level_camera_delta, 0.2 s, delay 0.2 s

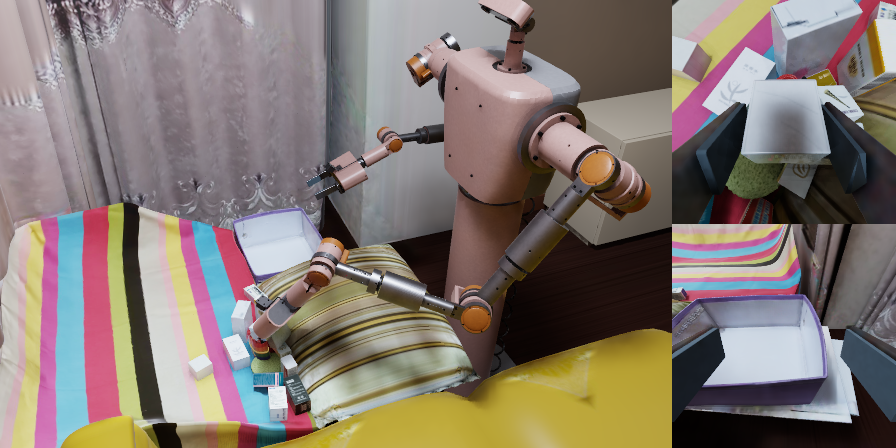R -66 1009 1672, -87 38 -31, -33 1 94, 78. L -173 1033 1072, -48 81 33, 54 -2 84, 47. Camera 1122, 0 56 83, 100 0 0

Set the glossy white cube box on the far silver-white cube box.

R501502502500500500500 L500500500500500500486
